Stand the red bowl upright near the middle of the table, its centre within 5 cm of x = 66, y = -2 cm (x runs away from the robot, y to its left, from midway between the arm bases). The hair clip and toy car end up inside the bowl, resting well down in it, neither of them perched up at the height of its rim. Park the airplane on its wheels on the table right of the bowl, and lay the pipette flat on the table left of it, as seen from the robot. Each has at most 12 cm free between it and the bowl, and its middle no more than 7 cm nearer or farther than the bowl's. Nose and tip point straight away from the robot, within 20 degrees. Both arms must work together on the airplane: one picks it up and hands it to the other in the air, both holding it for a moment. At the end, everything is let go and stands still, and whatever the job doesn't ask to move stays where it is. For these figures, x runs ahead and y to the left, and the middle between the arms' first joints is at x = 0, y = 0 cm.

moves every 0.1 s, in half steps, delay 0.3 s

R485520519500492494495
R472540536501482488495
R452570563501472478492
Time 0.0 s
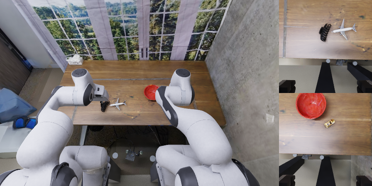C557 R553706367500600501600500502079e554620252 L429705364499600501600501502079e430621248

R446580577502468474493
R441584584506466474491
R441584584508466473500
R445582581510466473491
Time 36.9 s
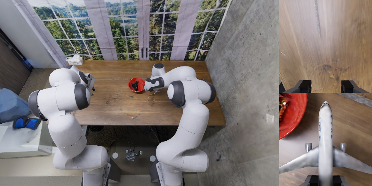C557 R537762433499600500594501535016e560640343 L405746410532595496510500599037e423626323

R511576515500510500500 L369504494501494512500
R490558499 L379504493501494512500
R498536502 L391504494501496510500
R506508504 L418504497500496506500
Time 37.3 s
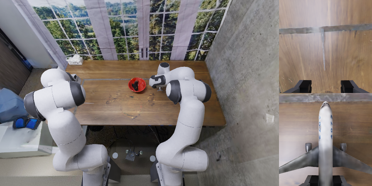C557 R547774443500600500600500502016e561650351 L378747408525597499505500600033e417628326

L434502500498496504500
R498502500500500500529 L470500502
R498502500500500500529 L492500502
R500502500500500500521 L504502500
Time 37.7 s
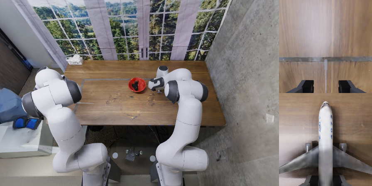C557 R546780443500600500600500501016e560654354 L357747406518598500501500600031e411632329

L502500500
hold
hold
hold
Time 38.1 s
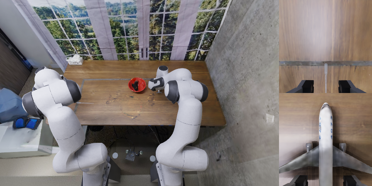C557 R546780443500600500600500502046e560654354 L355747407518598499501501600031e410633330

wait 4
R500474500 L518518499
R500448500 L536536500
R501406490 L560560502
R501386478 L566568504
R505390450498500500511 L552554503
R510404425498500500511 L534536502
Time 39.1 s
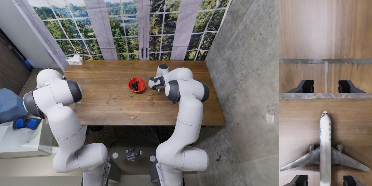C557 R546774444500600501600500501045e561650351 L360752406518598499501501600031e412633331

R513416411498500502518 L512512501
R511414411500500502511 L502504500
R511416417500498502516
R507424421500498500509
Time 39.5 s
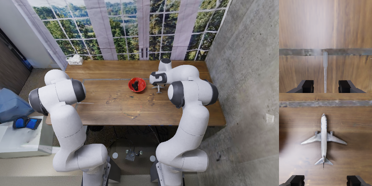C557 R548752434501600500600499501056e560635337 L369761407518598499501501600031e414635334

R507446442500500502511
R504464460498500502505
R501486482498500502505
R500496494
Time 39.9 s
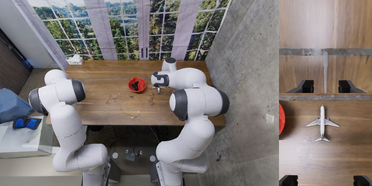C557 R550735418501600501600499502073e558622319 L369762407518598499501501600031e414635334

hold
hold
L502532498
L502564498
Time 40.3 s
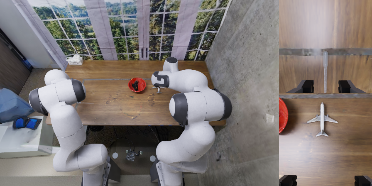C557 R550732415500600500600500502075e556620313 L369762407518598499501501600031e413636335

L500590498
L500588502
L500558504
L498536502
L498512502502500502495
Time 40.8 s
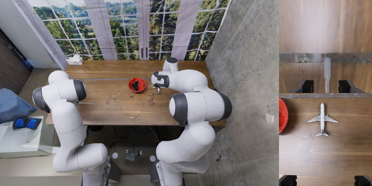C557 R550732415500600500600500502075e556620313 L370775406518598499501501600031e412642340

L498502502502500502495
L500500500500500500491
L502498498500500500491
L500498498500500500491
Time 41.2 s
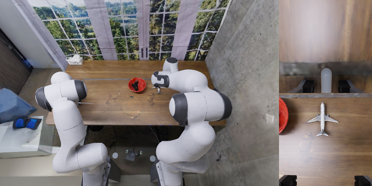C557 R550732415500600500600500502075e556620313 L370782406518598500501500600026e410646344

L500498500500500500495
L500498500500500500495
L500498500500500500495
L500500500500500500506
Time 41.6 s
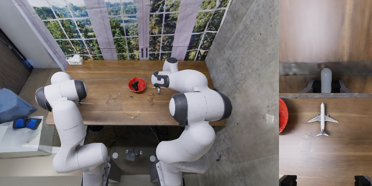C557 R550732415500600500600500502075e556620313 L370782406518598500501500600011e410646344

L500500498
L500472498
L500446500
L502434498
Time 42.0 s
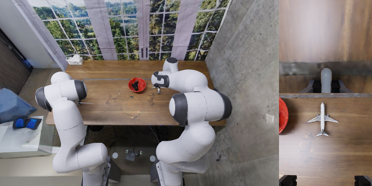C557 R550732415500600500600500502075e556620313 L370782406518598500501500600010e410646343

L502446496
L502480494
L500496496
hold
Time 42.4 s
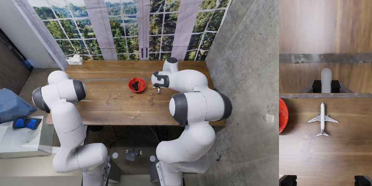C557 R550732415500600500600500502075e556620313 L370772407518598500501500600010e411641339

hold
hold
hold
hold
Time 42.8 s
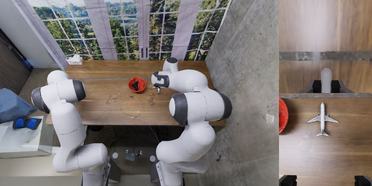C557 R550732415500600500600500502075e556620313 L370771406518598500501500600010e412640338

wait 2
L529500508500484500500
L555500517500468500500
L598498526502452502500
L614498529502440502500
L622498531500436500500
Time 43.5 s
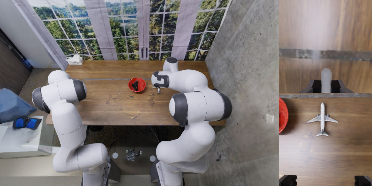C557 R550732415500600500600500502075e556620313 L375771408518598501489501599010e415639338

L618498533500436500500
L614498535500436500500
L616498531502436500500
L618498531500436500500
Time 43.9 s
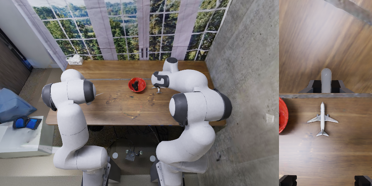C557 R550732415500600500600500502075e556620313 L396771414515599508451501587010e425637338

L616500531500434502500
L616500535500434502500
L616500535500436500500
L612506533500438500500
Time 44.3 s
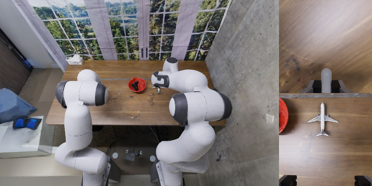C557 R550732415500600500600500502075e556620313 L421770420510598514416501554010e440638338

L608508534500438500500
L563538520498464502500
L521562509498490502500
L480558503
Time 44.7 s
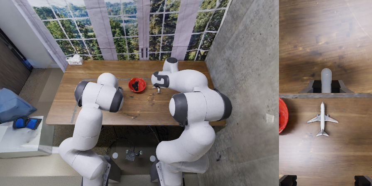C557 R550732415500600500600500502075e556620313 L445770427502598518400501509010e457643337

L492534506
L510508503500500496520
L506504498500500498520
L498502500500500500514
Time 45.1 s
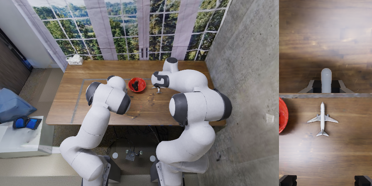C557 R550732415500600500600500502075e556620313 L449781429498599517400499498010e464651341

hold
hold
hold
hold
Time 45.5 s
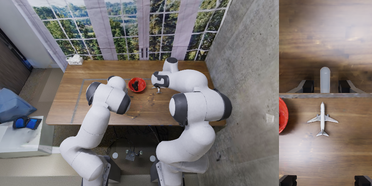C557 R550732415500600500600500502075e556620313 L450781429499599517400499498030e464651341

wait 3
L500468500
L500438500
L491394490496500498500
L481378479494500500500
L458378466488500501500
L447386455482500501500
L439398453480498501500
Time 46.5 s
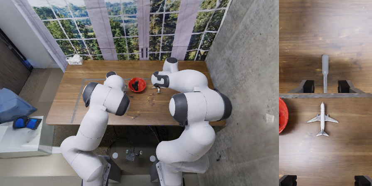C557 R550732415500600500600500502075e556620313 L449767429500599516400500499030e462643334

L443400457482498501500
L462426466488500501500
L475450475492500500500
L489482489
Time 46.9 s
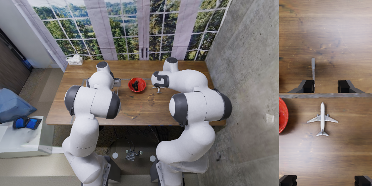C557 R550732415500600500600500502075e556620313 L438743422500600505400500498030e454629322

L498496494
L502502498
hold
hold
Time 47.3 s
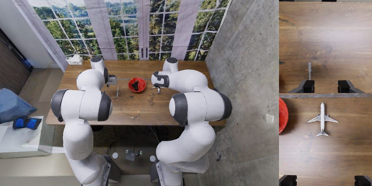C557 R550732415500600500600500502075e556620313 L434734418501600500400501498030e447624316

hold
hold
hold
hold
hold
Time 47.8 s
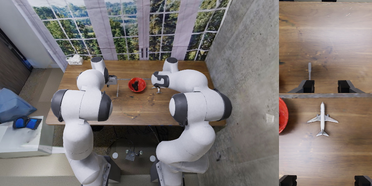C557 R550732415500600500600500502075e556620313 L434735418500600500400500498030e447624316

hold
hold
hold
hold
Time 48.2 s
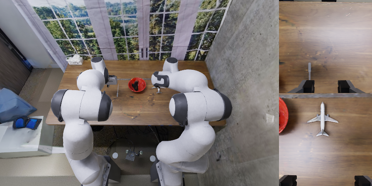C557 R550732415500600500600500502075e556620313 L434735418500600500400500498030e447624316

hold
hold
hold
hold
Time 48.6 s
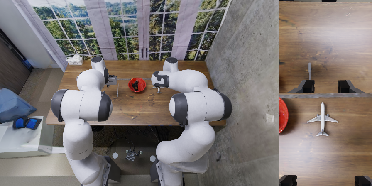C557 R550732415500600500600500502075e556620313 L434735418500600500400500498030e447624316

done
